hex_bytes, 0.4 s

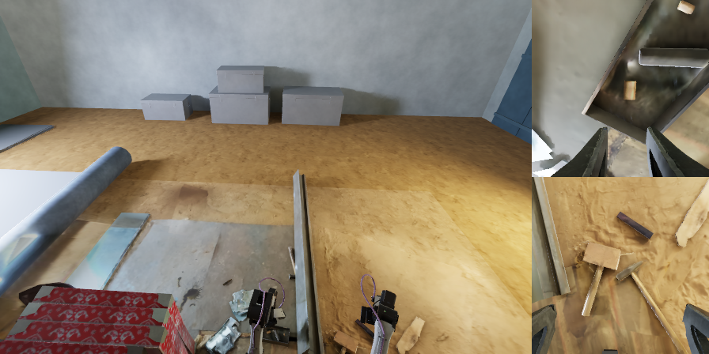R 504 1194 667, 14 89 43, 95 0 -30, 90. L 16 1529 829, 0 100 3, 37 3 -93, 26. Camera 1625, 0 53 85, 100 0 0

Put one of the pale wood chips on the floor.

80080080080080080000080880087C7F07F382FB6F
